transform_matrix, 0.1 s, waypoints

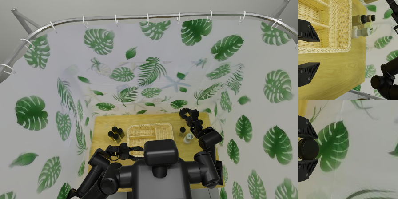R 474 -262 201, 87 15 -46, 17 -99 0, 45. L 180 87 129, 1 -87 -50, -100 0 0, 45. Camera -104 44 1245, 56 -3 -83, -7 -100 -2
right matrix: 0.454 0.171 0.874 0.474 0.078 -0.985 0.152 -0.262 0.888 0.000 -0.461 0.201; gripper: 0.045
left matrix: -0.003 -1.000 0.005 0.180 -0.498 -0.003 -0.867 0.087 0.867 -0.005 -0.498 0.129; gripper: 0.045

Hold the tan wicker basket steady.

right matrix: 0.439 0.356 0.825 0.472 0.168 -0.934 0.315 -0.177 0.883 0.000 -0.470 0.198; gripper: 0.030
left matrix: -0.002 -1.000 0.004 0.181 -0.496 -0.002 -0.868 0.090 0.868 -0.004 -0.496 0.087
